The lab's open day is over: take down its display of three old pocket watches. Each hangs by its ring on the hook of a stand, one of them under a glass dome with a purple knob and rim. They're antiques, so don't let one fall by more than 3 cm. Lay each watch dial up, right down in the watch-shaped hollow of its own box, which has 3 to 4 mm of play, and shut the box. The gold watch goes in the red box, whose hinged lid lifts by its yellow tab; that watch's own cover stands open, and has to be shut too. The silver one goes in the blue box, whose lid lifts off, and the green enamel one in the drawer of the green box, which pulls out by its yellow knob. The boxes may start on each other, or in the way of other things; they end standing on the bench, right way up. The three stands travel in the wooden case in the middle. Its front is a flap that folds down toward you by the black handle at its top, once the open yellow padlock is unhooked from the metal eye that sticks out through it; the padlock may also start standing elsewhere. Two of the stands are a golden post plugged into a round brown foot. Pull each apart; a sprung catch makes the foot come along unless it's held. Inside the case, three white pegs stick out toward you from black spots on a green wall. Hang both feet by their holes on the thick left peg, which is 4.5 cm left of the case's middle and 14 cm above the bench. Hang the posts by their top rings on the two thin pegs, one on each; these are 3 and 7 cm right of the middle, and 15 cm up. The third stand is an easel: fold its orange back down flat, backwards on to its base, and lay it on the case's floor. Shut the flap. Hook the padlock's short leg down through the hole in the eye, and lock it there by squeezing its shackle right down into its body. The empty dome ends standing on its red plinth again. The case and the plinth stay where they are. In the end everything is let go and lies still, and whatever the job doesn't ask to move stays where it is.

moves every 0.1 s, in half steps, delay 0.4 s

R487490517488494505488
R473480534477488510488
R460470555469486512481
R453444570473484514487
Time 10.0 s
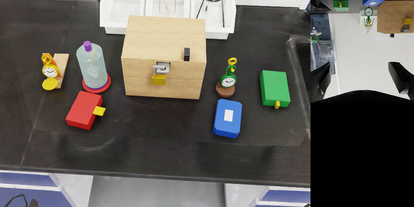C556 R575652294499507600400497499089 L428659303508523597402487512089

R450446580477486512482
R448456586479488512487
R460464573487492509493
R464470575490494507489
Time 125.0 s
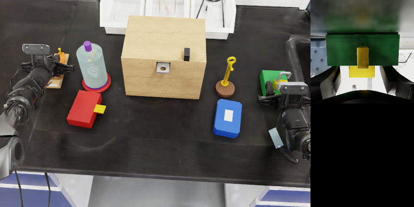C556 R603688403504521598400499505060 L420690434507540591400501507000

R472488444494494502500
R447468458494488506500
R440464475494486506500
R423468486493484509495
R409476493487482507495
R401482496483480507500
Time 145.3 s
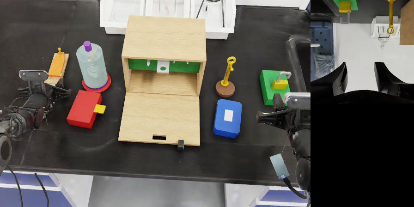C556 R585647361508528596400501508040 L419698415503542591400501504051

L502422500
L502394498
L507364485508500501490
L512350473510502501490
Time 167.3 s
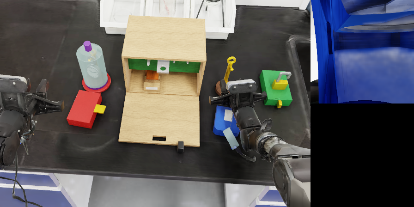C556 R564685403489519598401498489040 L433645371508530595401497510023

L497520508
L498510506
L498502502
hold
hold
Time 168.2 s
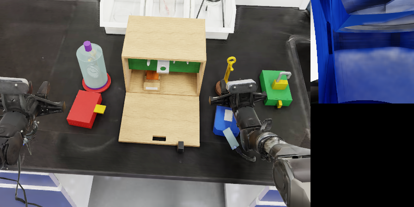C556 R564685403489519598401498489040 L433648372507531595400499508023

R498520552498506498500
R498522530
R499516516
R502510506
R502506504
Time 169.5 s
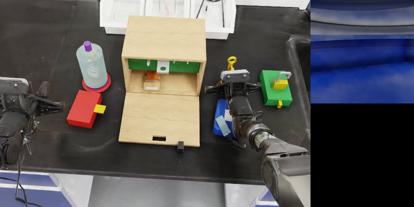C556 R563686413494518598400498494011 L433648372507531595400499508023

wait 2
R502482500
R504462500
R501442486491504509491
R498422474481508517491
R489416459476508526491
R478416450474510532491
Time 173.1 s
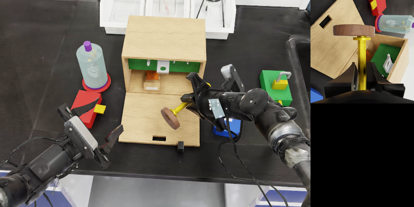C556 R522658364444564553454423545011 L481648348565515575444443560074

R450482452478486524491 L520502476506510500507
R450480454480486526491 L522502476506510500500
R450478454482486525491 L518502479504510500500
R452478456482486523491 L517504483502508500500
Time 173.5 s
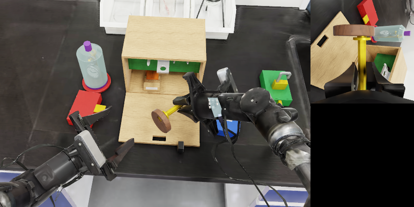C556 R518656359437562547461423550011 L487648341573514567454437562082

R454482455482486521491 L513504485502506500500
R456486455481486519491 L513504487502506498500
R455484457482486521491 L513502489502504498500
R454484455482484521491 L513502489502504498500
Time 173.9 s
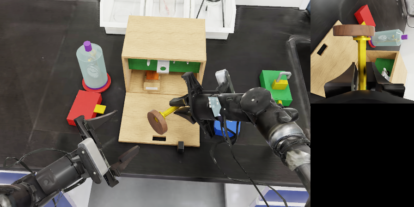C556 R515653358433560544466422553011 L490648337577512563459434563085

R459486459483486519491 L510504493
R463488463485486517491 L504504498
R465488465487486515491 L500504502
R465490465487486515491 L500504502
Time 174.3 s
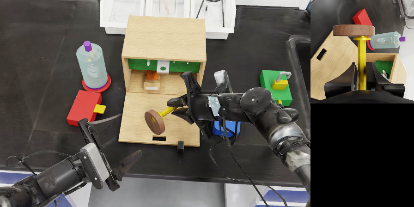C556 R514652356431559543468423555011 L492648334579512560463432563085

R465490467487486515491 L500504502
R465490467487486515491 L500504504
R472490470489488513491 L500504504
R478494478491490509491 L498504506
R487498485494494504491 L498504506
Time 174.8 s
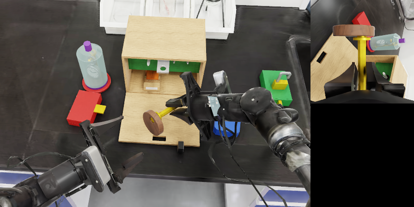C556 R513652355430558541469423556011 L493648333580511559463431563085

R493502492 L498506504
R498504496
R500504498
R502504500
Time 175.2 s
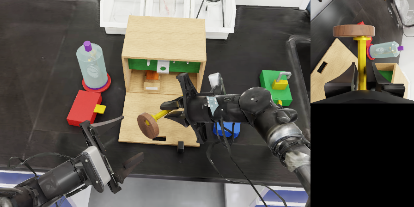C556 R510650352426556536470424557011 L493648334580510559462432563085

R502504500
R502504500
hold
hold
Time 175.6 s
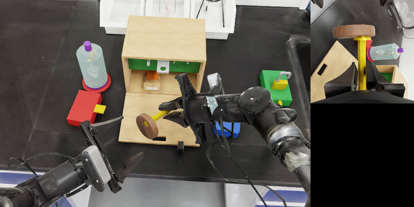C556 R509650352425556535470424557011 L493648334580511560462433563085

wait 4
L498498502513504509500
L496498504523506516500
L498498504534508521500
L498498504538508525500
L500496504540508525500
L500494506540508523500
L517492515529506516500
L534492525517504509500
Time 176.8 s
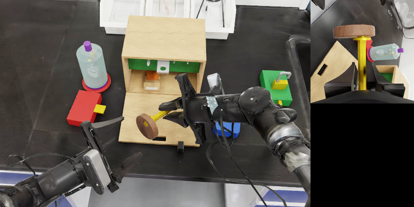C556 R509650352425556535470424558011 L492649334581511558471421555085

L543492533508502501500
L545494535
L537496531
L528494526
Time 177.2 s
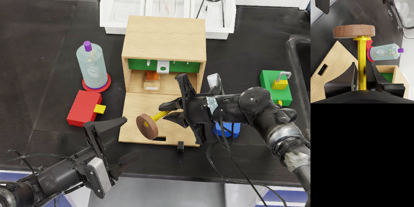C556 R509650352425556535470424558011 L494650336582510556482411542085

L515492517
L507490512
L503488508
L502486506
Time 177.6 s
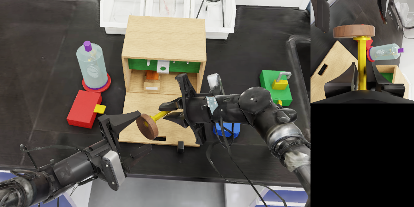C556 R509650352425556535470424558011 L501651340583509555482411542085

L500486506502498500460
L500488504502500500460
L500490502502500500460
L500494498500500500460
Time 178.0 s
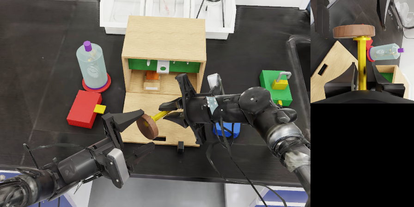C556 R509650352425556535470424558011 L501651341583510555482411542085

L500494498500500500460
L500496498500500500460
L500496498
L500496498
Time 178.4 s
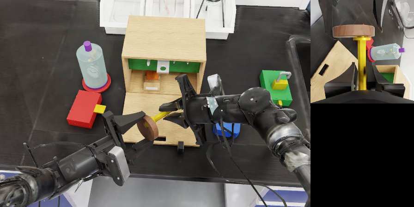C556 R509651351425556535470424558011 L501650341582510556482411541063

L502496498
L502496500
hold
hold
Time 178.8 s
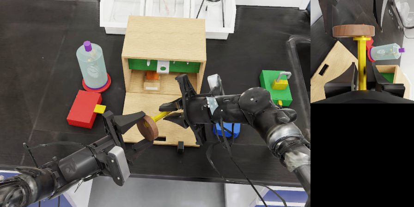C556 R509651352425556535471424558011 L501650341582510556482411542063

R507500508502502500491
R513504515504506498491
R518504521504508496491 L498496500511504507490
R522506526506510496491 L494496500521506516490
R526508530506512496491 L492496501528506522490
R531508534508512493491 L494496498528506524490
R533510536508514493491 L494496498524504520490
R535510539508516493491 L496496496509502507490
R537510539507516491491 L498498494496500494490
R533512534505512492491 L501500492487498487490
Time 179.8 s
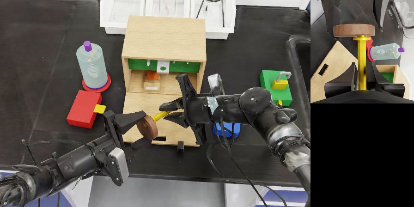C556 R509650352425556535471424558011 L501650342583512555492406533063

R519512519504506494491 L502502494487498487490
R511512511502504494491 L498504494483496483490
R509510507502502496491 L496504494476494478490
R506510506 L494506496479494482490
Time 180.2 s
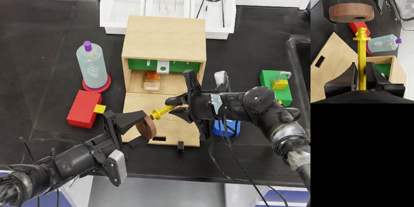C556 R514650357429556542474423558011 L501649341583512554494405531063

R506510506 L496506498487496489490
R506510506 L496506500494496494490
R506510506 L496506500
R506508504 L496506500
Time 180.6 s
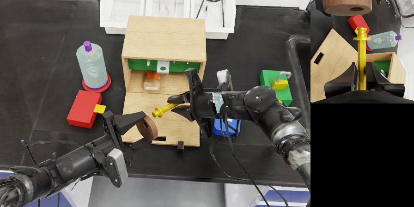C556 R514651357429556543474423558011 L501649340583510555485409539063

R504504502 L496506498
L496506498
L498504500
hold
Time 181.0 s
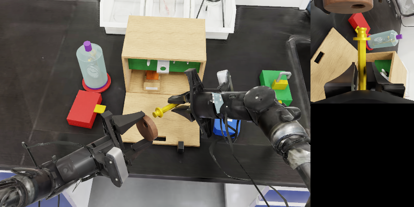C556 R515652358430557544474423558011 L501649340583509555483410540063

hold
hold
hold
R504518520511502489491 L480508524502488498490
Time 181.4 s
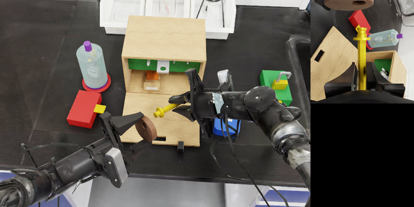C556 R515652358430557544473423557011 L501649340582509556482411541063

R507534542522506478491 L462516547502474496490
R505534542522506478491 L460516547502472496490
R506538546524506474491 L456514558501466492490
R508540548528504470491 L455508568503462490490
R512542555533504463491 L454502578503458488490
R515540559537504459491 L456496584505458486490
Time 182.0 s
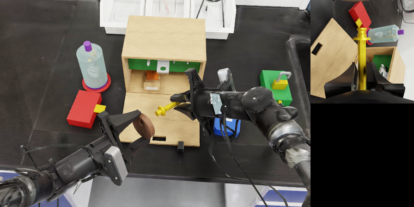C556 R517656363436558550468421552011 L497651345577507563477411539063

R516534557539504459491 L462488583505458484490
R516528555539504457491 L464484581507458483490
R518520553539502455491 L466488575505458486490
R518516549537504457491 L464492573505460486490
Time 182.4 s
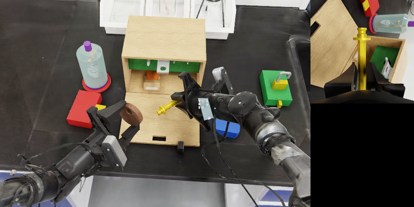C556 R518664371447561560456421541011 L489654356560505580464413533063

R520510547538502453491 L463500569503460488490
R520502547540502453491 L463504567503460488490
R519496545540502451491 L467512563501460490490
R517490541540500451491 L469518561499462490490
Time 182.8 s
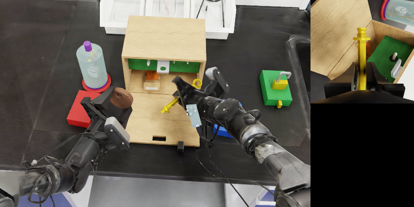C556 R521671377459560569442425531011 L483656368541502591452415523063

R512480531531500463491 L483502539502476494490
R510474529531500463491 L487504537500478494490
R510468529533500463491 L491508535500480494490
R508464527532500467491 L496504532500484494490
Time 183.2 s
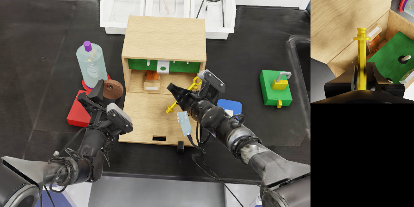C556 R524678383473557578426436521011 L475663379515503599443419512063

R508462527535500463491 L506494520502494498490
R508460529539500457491 L517478511
R508456529542500451491 L525468506506510502490
R506452528542500447491 L527464506508512501490
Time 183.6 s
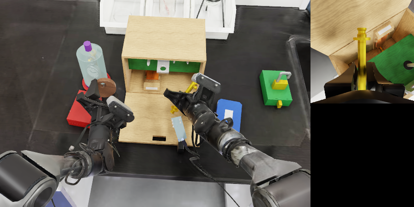C556 R526681386483553583415449514011 L468670386494508600438422502063

R504446526544500446491 L527464506508512501490
R500440524546500446491 L527464506508512501490
R500438528546500448491 L524466504506510502490
R496436532546498448491 L518472503506508502490
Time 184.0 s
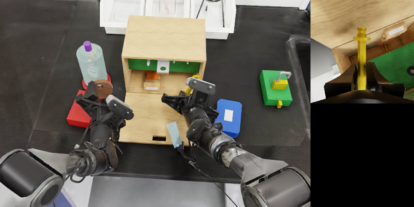C556 R528684389492546589406467509011 L466672386491509599437422501063

R495440535537498463491 L510480501
R494442531530498476491 L506490500
R494446529523496486491
R496450526521496490491
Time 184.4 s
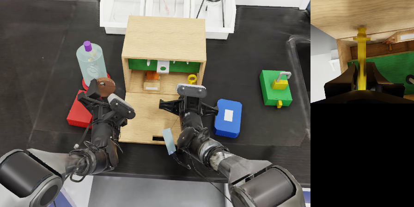C556 R529684391502534594401490506011 L469669387495507600438422502063

R498452526519498490491
R498452526519498490491
R498452520517496491491
R497452514515496493491
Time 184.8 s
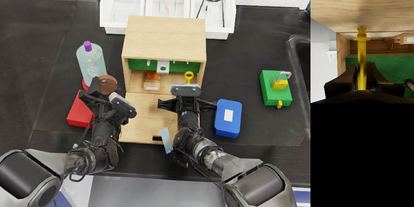C556 R529684395504529596400497505011 L470668387496506600438422502063

R499454510516498495491
R499454508516498495491
R499452508516498495491
R499452508516498495491
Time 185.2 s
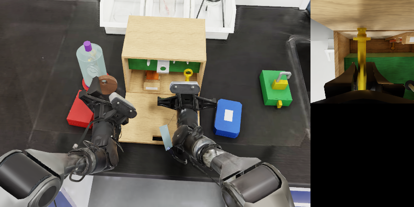C556 R529684397504528596400498505011 L470668387496506600438422502063

R499456508516498495491
R498460506514498495491
R498466504512498497491
R498474504508500499491
R500480502
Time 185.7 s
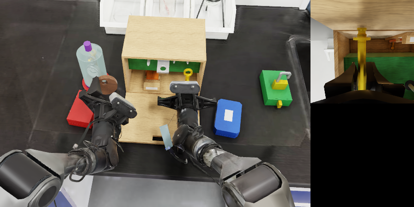C556 R528683397504527596400500504011 L470668387496506600438422502063

R500486500
R500488500
R500492500
hold
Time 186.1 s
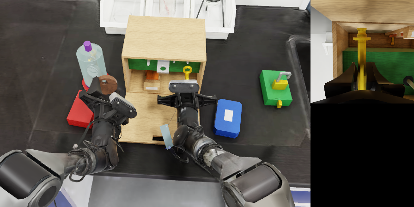C556 R528680398503523597400502503011 L470668387496506600438422502063

hold
hold
hold
R498502506
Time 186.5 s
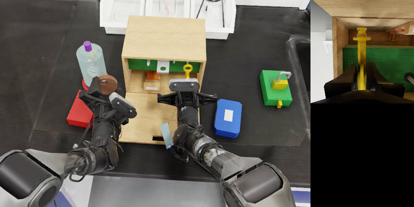C556 R528679398503522598400501503011 L470668387496505600438422502063

R499504512
R499508516
R501518516
R503528510
R502530506494498498491
R502530504494498498491
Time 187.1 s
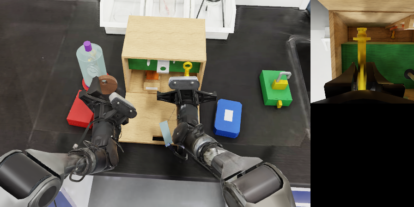C556 R528676400503519598400500503011 L470668387496505600438422502063

R502532504494498498491
R504532504494498498491
R504530504494498498491
R504530504494498496491
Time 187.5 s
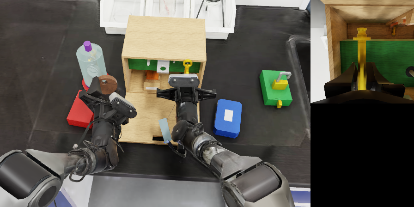C556 R528675401504518598400499504011 L470668387496505600438422502063

R504530504492498497491
R505528508492498497491
R505528510492498497491
R503530514492498499491
R503530514492498499490
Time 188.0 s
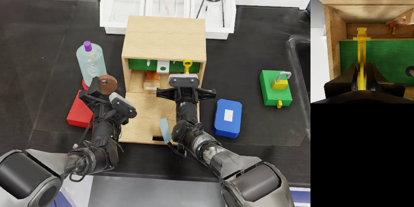C556 R528675401504517598400499504011 L470668387496505600438422502063

R503530514492498499490
R505530514490498499490
R505530510490498499490
R504524506492500499490
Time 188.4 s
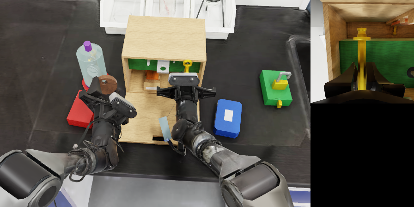C556 R528675403504517599400499504011 L470668387496505600438422502063

R506516502
R502504498
R496498496
R494498496
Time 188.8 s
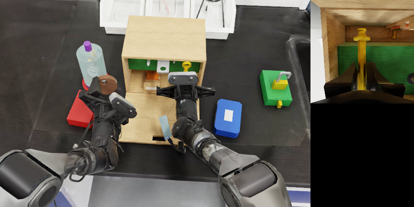C556 R528679405503520598400500503011 L470668387496505600438422502063

R496496496
R496496498
R494496498
R494496498
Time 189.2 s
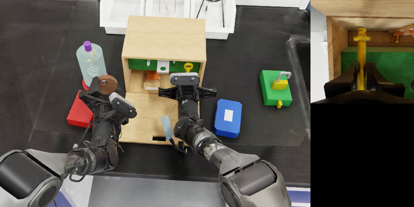C556 R529680405504521598400501504011 L470668387496505600438422502063

R494496498
R496496498
R498496500
hold
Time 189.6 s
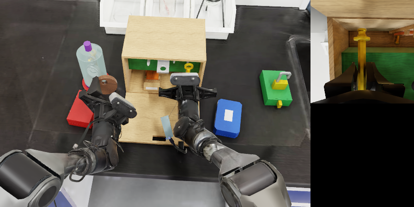C556 R529681405504521598400501504011 L470668387496505600438422502063

hold
hold
hold
R501498508
